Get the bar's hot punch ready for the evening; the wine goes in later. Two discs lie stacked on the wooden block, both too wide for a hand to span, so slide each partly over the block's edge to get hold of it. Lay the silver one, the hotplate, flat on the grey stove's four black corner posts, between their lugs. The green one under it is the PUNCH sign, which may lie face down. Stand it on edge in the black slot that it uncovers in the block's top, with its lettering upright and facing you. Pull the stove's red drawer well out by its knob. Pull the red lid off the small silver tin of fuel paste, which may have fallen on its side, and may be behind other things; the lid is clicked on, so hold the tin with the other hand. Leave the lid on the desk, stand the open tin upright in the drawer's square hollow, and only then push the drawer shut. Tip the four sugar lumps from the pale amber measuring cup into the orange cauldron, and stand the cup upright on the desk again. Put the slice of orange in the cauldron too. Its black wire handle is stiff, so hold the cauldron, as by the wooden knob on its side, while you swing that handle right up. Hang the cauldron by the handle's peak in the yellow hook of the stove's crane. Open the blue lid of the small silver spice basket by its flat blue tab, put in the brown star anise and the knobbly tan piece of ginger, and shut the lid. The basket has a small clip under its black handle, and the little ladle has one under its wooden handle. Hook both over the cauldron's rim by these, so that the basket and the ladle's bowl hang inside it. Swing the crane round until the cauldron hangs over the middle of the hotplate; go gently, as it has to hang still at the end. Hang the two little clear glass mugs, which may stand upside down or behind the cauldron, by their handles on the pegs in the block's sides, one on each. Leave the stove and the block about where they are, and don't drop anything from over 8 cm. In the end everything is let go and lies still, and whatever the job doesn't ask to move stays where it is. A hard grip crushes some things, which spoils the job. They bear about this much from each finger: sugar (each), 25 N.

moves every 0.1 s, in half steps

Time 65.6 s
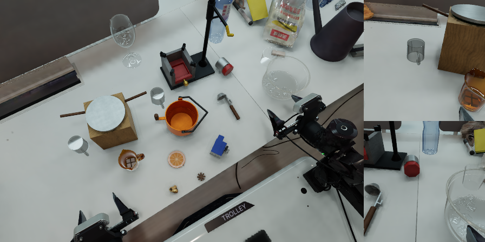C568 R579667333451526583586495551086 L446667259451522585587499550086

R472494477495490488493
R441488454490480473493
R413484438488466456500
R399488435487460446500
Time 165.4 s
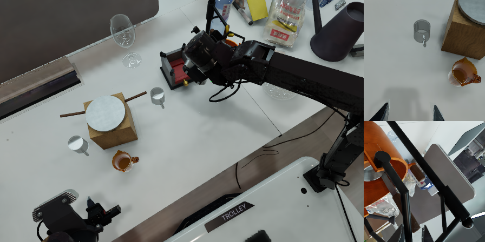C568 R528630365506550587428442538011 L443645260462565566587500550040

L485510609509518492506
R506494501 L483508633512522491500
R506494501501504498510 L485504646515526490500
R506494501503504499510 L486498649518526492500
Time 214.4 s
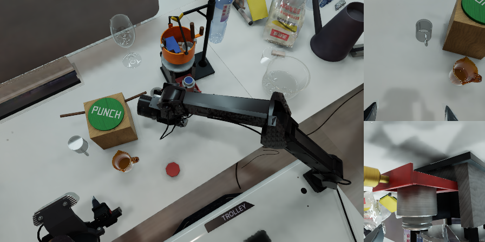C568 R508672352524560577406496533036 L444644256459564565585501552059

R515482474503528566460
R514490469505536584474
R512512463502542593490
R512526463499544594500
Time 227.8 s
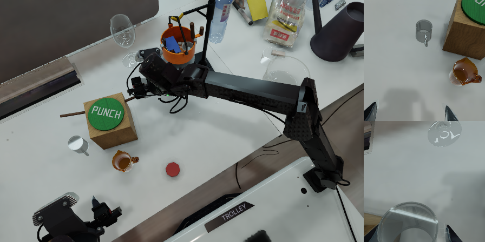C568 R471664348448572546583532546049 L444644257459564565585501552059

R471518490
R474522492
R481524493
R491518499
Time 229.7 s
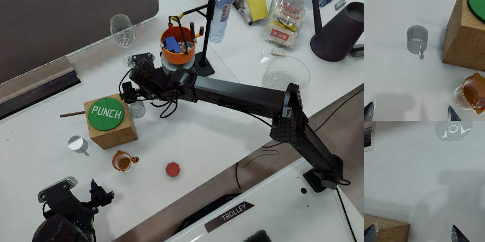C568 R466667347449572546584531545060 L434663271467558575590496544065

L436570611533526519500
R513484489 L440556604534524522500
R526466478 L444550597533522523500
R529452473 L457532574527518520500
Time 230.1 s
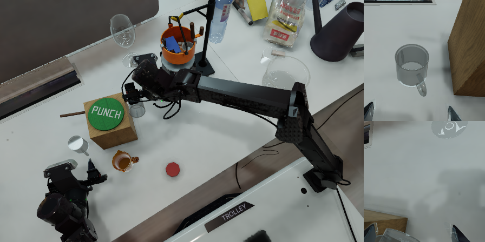C568 R469664345449573546584530545060 L423679289474543586595497530065

R525450473 L469514554522514517500
R546462480503500499500 L483494529514510512500
R571468485505500496500 L494492510506506506500
R601458489508498498500 L501494503
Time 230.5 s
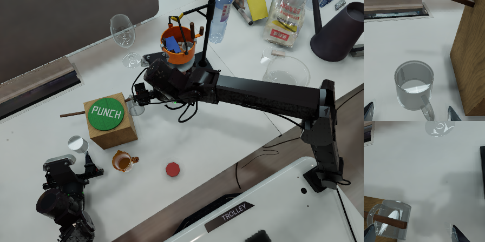C568 R480658340450573547585529545060 L420680295476535590597500526065

R622454492511498497500
R632462491514498496500
R633474489514498496500
R634482487512496495500
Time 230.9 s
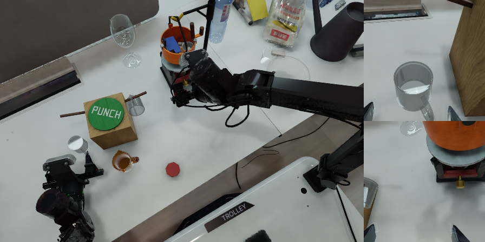C568 R507651338452571552585523547060 L420680295476535591597501525065

R634482487513496494500
R635486486513496494500
R638490485514498492500
R638494485512498491500
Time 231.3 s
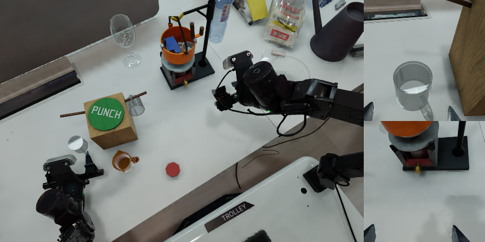C568 R534647335453567557585517549060 L420680295476535591597501525065

R640496486511496488500
R641500484512494486500
R639502479511494485500
R625504480510494487500
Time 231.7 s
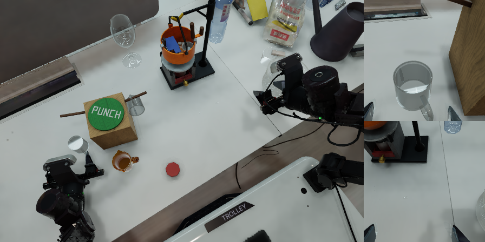C568 R563645334458564564587508549060 L420680295476535591597501525065

R611506479508492486500
R580508482505490487500
R556508484502490489500
R523510488499490495500
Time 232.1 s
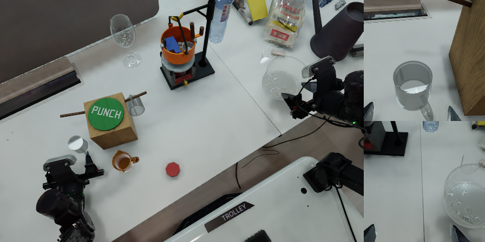C568 R578643332461562568587501549060 L420680295476535591597501525065

R503510490498492496500
R492510493497494498500
R494508494
R496508495
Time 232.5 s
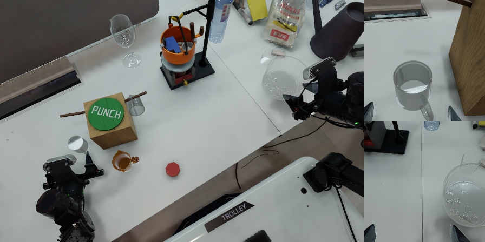C568 R579644331460563567586500551060 L420680295476535591597501525065

R498508496
R497506498
R497504498
hold
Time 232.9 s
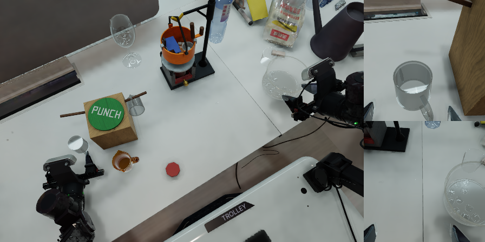C568 R579645331460564566586500552060 L420680295476535591597501525065

hold
hold
hold
L492510530502498501500
L485520558
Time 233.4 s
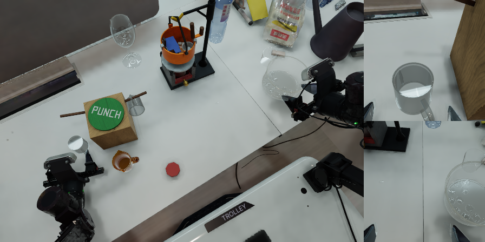C568 R579645331460564566586500552060 L419682298476535591597501525065

L483518562
L482512552
L488506528
L494502510
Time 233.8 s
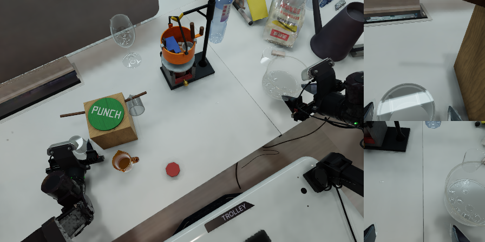C568 R579645331460564566586500552060 L417684306476534591597502525065

L496498502501498498472
L496498502501498498472
L497498501501498498484
L497498501500498500489
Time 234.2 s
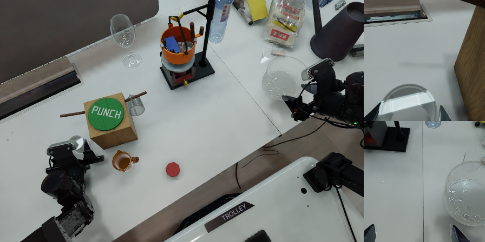C568 R579645331460564566586500552060 L417684306476534591597501525048

L497498501500498500489
L499500502500498500489
hold
hold
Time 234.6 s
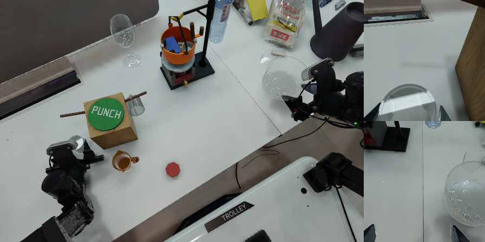C568 R579645331460564566586500552060 L417684306475534591597501526048

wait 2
L496468500
L494438499498502499490
L449430508480512495490
L410446515459520490490
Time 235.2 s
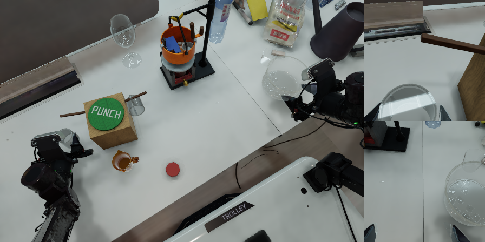C568 R579645331460564566586500552060 L413674309478536590597501524048

L415464523447526483490
L447474536444534477490
L485484542451536474490
L503484539459532474490
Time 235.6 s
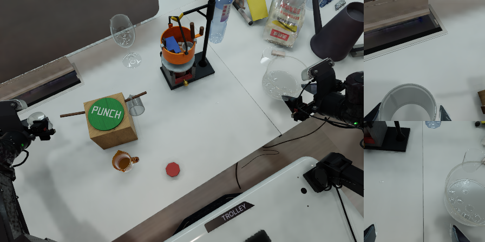C568 R579645331460564566586500552060 L394662319497564576600497506048

L518490533469524478490
L530492529477518480490
L536496521486514485490
L539498516491510488490
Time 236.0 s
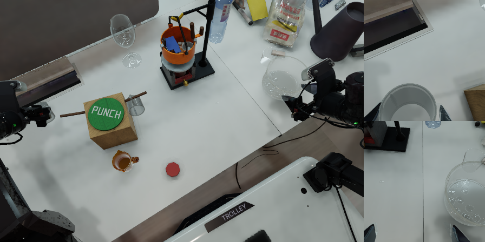C568 R579645331460564566586500552060 L397660326510573567599489497048

L540502511496506491490
L543504509499504495490
L529500505
L512486503
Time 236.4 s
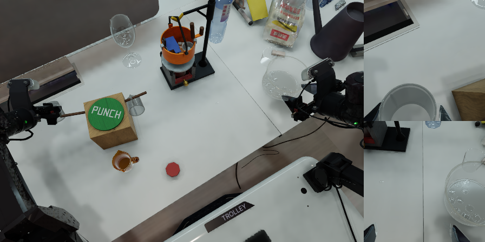C568 R579645331460564566586500552060 L403663328514575565599486495048

L501484498
L500488496
L502490497
L502490497
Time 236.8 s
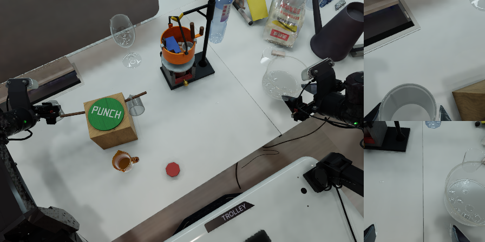C568 R579645331460564566586500552060 L403662328514574566599486495048

L502492497
L502496497
hold
hold
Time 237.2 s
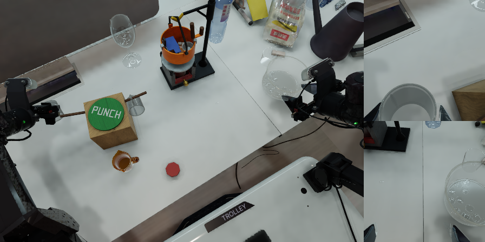C568 R579645331460564566586500552060 L403661327513574566599486495048

hold
hold
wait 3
L505498503501500498490
L511496504502502497490
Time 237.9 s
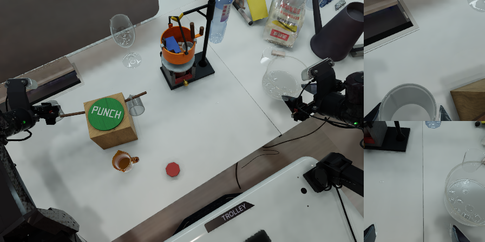C568 R579645331460564566586500552060 L404661327514574566599485495048

L509496505
L505498503
hold
hold
L509500505
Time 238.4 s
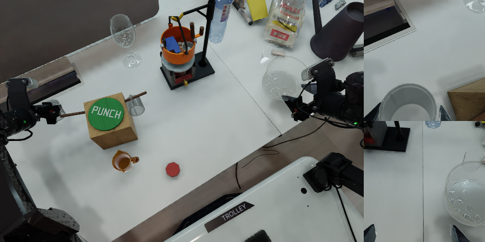C568 R579645331460564566586500552060 L405661327516573566599484494048

L517502507503502499490
L520502509
L519500511
L518500513
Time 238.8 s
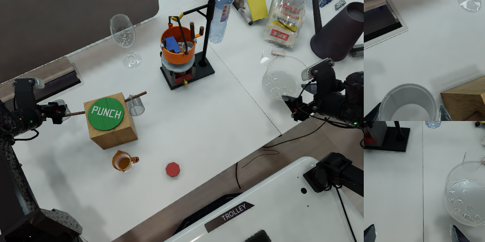C568 R579645331460564566586500552060 L409662328517573566598483493048

L516502512
L523506513
L525508512
L521510512
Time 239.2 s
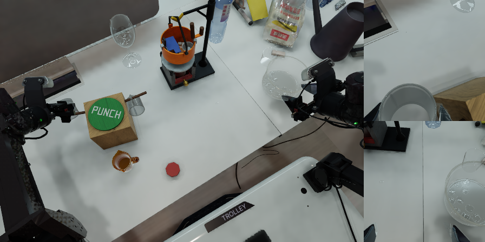C568 R579645331460564566586500552060 L414663330518572567598483492048

L515510513
L502508508
L497502505
L494498503
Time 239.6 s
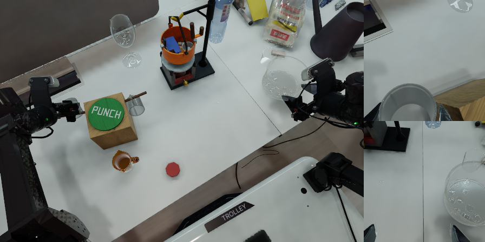C568 R579645331460564566586500552060 L416664331518572567598483492048

L494498503
L494500503
L494500503
L496500502
hold
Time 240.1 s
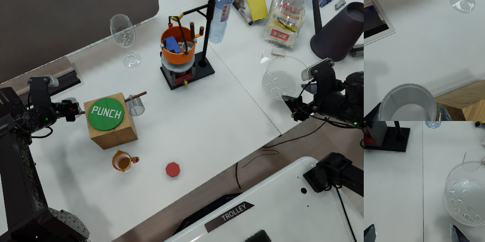C568 R579645331460564566586500552060 L416664331517572567598484493048

hold
hold
hold
R467506497495500516476 L500500500500500500514
R433510496493498533476 L500500500500500500506
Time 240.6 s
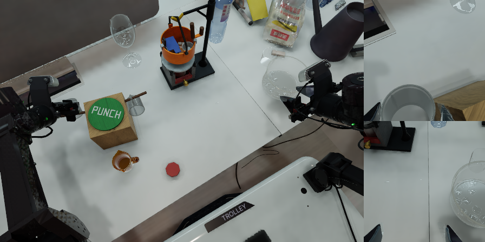C568 R575646330455563563584506554043 L416664331516572567599484493054

R397510498486498552488 L500500500498500499508
R374508499482500563500
R360506498475498567500
R356500498473494567500 L502508497
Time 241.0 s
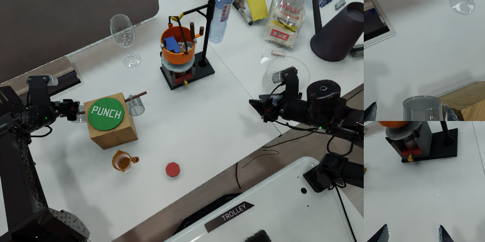C568 R551652329434553553575541552037 L415663332516572567599485493059

R356498498471490566500 L497490482
R355494495469488565500 L492472465
R356492493464484562500 L489460459
R357490491463482560500 L491458463
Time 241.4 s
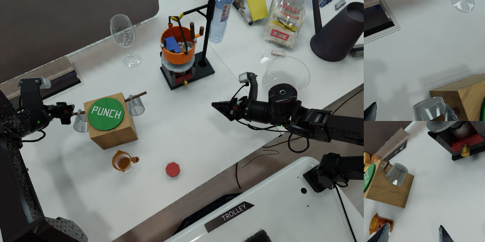C568 R523658327414537536550575543037 L414659326515573567599484495059

R357488491462478554500 L496470467504498500485
R357484491460474553500 L495478469507492500484
R360486491459470548500 L512474479512486500491
R364490488456468544500 L531470486516482500500
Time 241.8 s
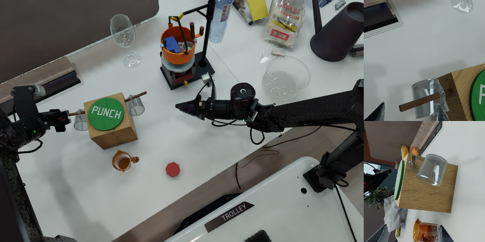C568 R496660326402518513520595524037 L415655320512571570599484500044

R378490487458468536500 L552470498519480499500
R392492486462468529500 L563474506522480499500
R418490490472474521500 L562490513518482497500
R442490492478480515500 L556498514516484496500
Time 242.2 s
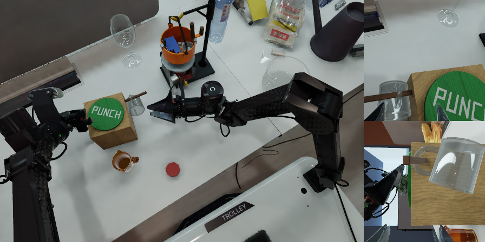C568 R476662324400503492503600503037 L429653320506563577598481508044

R471488495488490509500 L540504514513488498500
R490488497496496507500 L531506514510492499500
R497488498 L524506511509492501500
R498488499 L522506510507494500500
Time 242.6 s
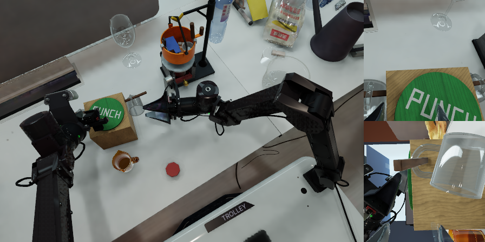C568 R474662324401500489500600499037 L437655321503559580597478512044

R498488499 L509500508506496501500
R498488499 L499496506
R500490500 L494494503
R500494500 L496496502
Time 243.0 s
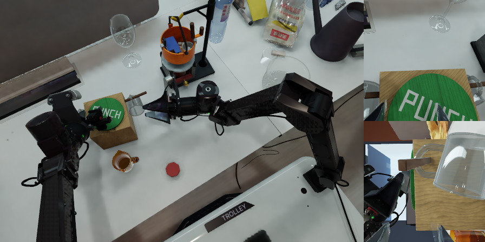C568 R474661324401499489499600500037 L438655322502558581597478513044

R500494500 L496496502
R500496500 L496496502
L497498501
hold
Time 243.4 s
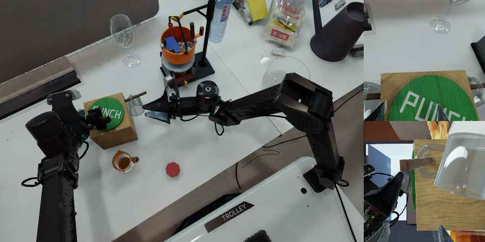C568 R474661324401499489499600500037 L437655322502558582597479513044

hold
hold
L500514500
L499530502
L499524502
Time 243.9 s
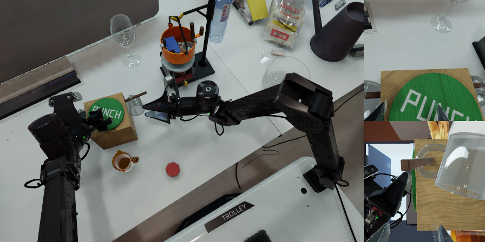C568 R474661324401499489499600500037 L437657322501557582597479513044

L499512502
L512506503
L523506504
L530504504
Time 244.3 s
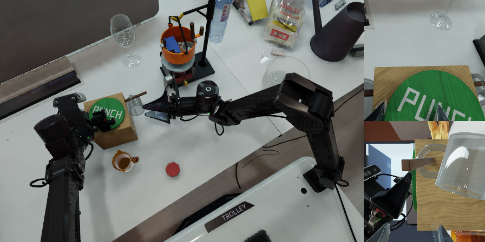C568 R474661324401499489499600500037 L440659323501558582597479514044

L530498504
L530500504
L530500504
L531500502
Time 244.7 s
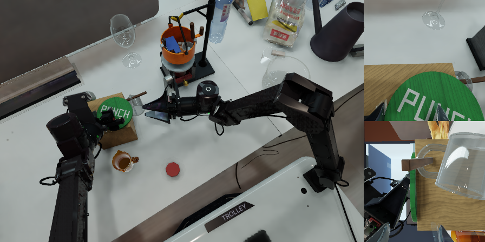C568 R474661324401499489499600500037 L445658323501557582597480513044

L531500502
L520502502
L506502501
hold
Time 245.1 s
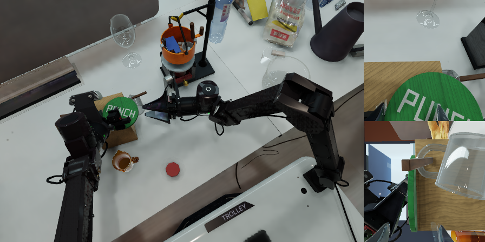C568 R474661324401499489499600500037 L449658324501557582597479513044

hold
L489502498
L479502497
R475502495 L478480499
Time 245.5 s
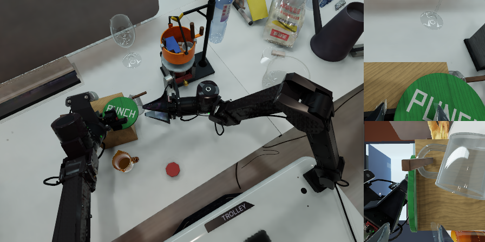C568 R473660324401498489498600500037 L446658323500557582597479514044

R449502492 L486458501
R446510490 L496468500
R456518496497502494500 L502490497
R476516505499504495500 L504504498
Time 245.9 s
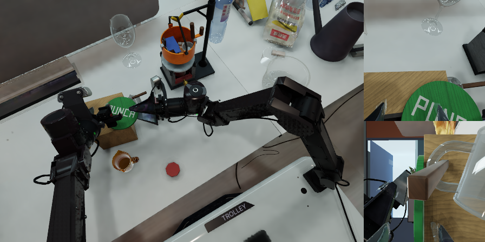C568 R464658321401497487497600501037 L444653323500557582597479514044

R492516507499504495500 L503504499
R499518506499502495463
R499516506500502496463
R499514506499502497479
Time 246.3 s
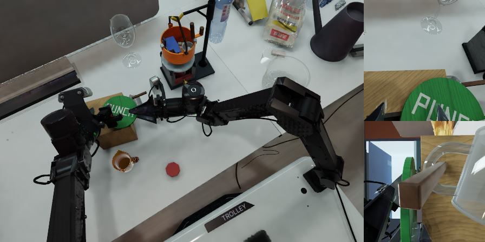C568 R464659321401498487498600500006 L445653323501557582597479513044

R500512504
R500510504501502498495
R501504503500502500495
R501504503
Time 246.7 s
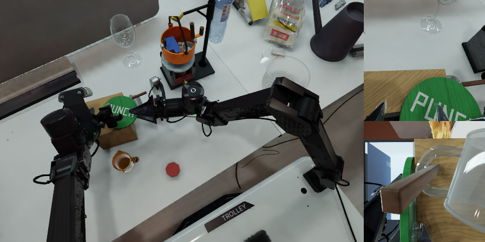C568 R464660322401499488499600500006 L445653323501557582597479513044

hold
hold
hold
hold
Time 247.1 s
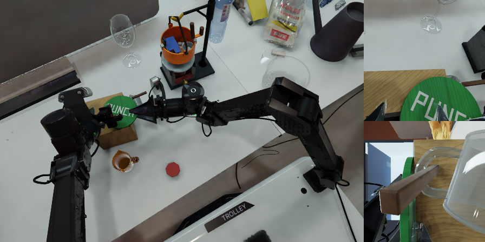C568 R464660322401499489499600500006 L445653323501557582597479513044

hold
hold
L499496465497494501540
L499492430495488504540
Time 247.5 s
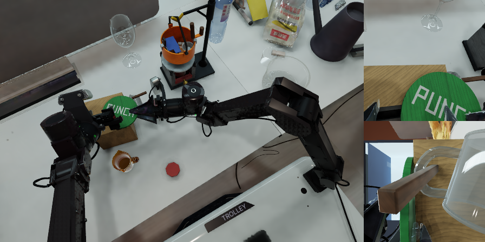C568 R464660322401499489499600500006 L445653319500558581597479515067

R501470494510500499495 L497486390495480509528
R503440490518498497495 L494484370493474512509
R493412492550494497495 L494486358490472513500
R484404495578488497495 L493488355489472512500
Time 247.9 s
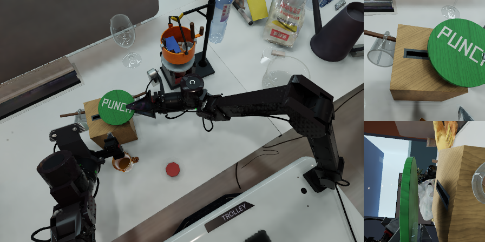C568 R463649322401503488501598520006 L445648294483560578595488529085

R481436496593484496495 L493492355488470509500
R481468496596480493495 L494494354488470509500
R480494498595476495495 L495498365486474508500
R479502497594474497495 L496502375486476508500
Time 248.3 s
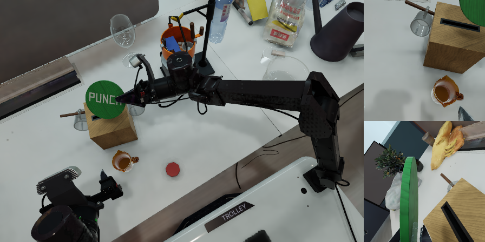C568 R458641323403514481497570571006 L444644268467561572589495545085

R480516495593470498495 L497506406487482506500
R482518494592466500495 L497508429489486503500
R485514494583466504495 L498508464492492502500
R489510496573468505495 L499506486
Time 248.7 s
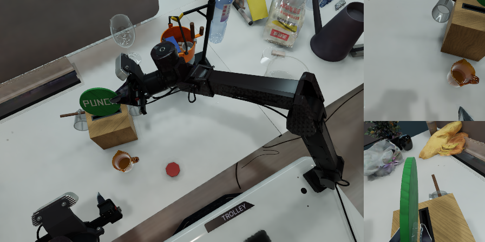C568 R454644324407526475480522596006 L444644257460564566586500552085

R492506493555472504495 L498504496
R497502494540478502495
R500500493521486500495
R502500492507492500495
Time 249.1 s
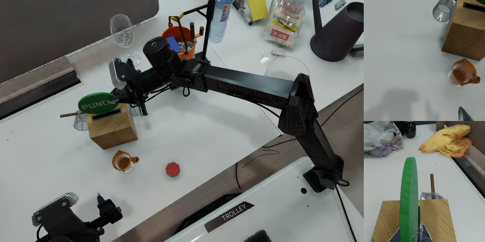C568 R453645325409531472471500596006 L444644257460564566585500552085

R502498492500494500495
R502496492
R502494492
R504494493
